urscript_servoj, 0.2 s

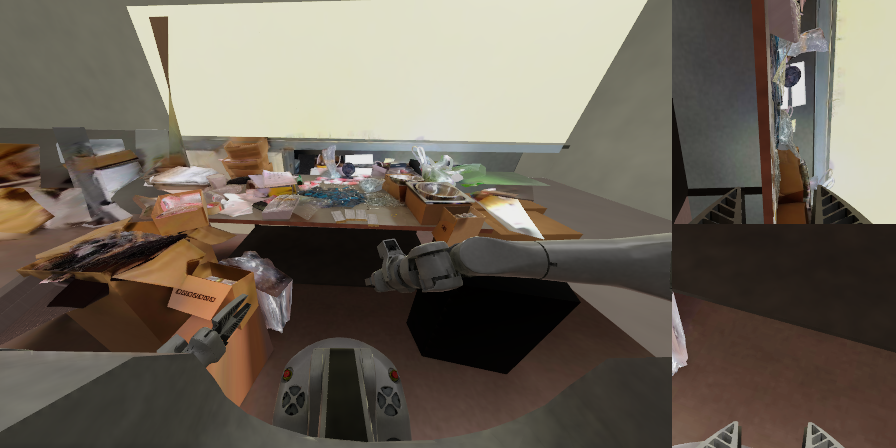R joints -18 -69 -95 -142 109 -16 -63, 231 -107 55, 60 16 -79, 25 -97 0, 35. L joints 114 -1 -43 -95 -77 59 -37, 160 323 29, 94 -33 0, 0 0 100, 38. Base. Camera -236 23 564, 86 0 -51, 0 -100 0
servoj([-0.3086, -1.2043, -1.6620, -2.4697, 1.8972, -0.2749, -1.1011]) # right
rq_move(181) # right
servoj([1.9906, -0.0175, -0.7435, -1.6539, -1.3513, 1.0332, -0.6394]) # left
rq_move(174) # left
set_base([0.000, 0.000, 0.0000])

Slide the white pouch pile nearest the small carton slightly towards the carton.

rq_move(178) # right
rq_move(171) # left
set_base([0.010, 0.000, -0.0001])
